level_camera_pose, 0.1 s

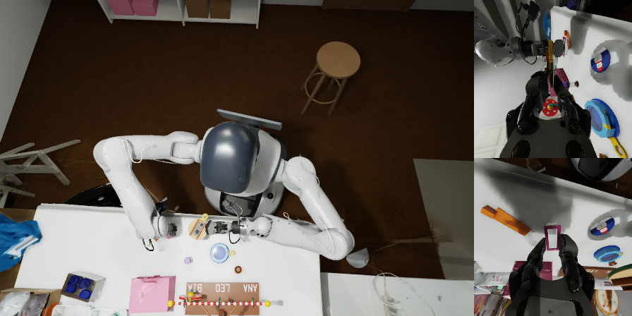R -314 1275 71, 3 100 1, 99 -3 16, 27. L -129 1212 77, -99 13 -3, 13 99 1, 6. Camera 1340, 0 95 32, 100 0 0
R421819268503600501599497516027 L468803269401513497513599501006

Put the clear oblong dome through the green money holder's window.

R424814268504600502599495511000 L468803269401513497513599501000
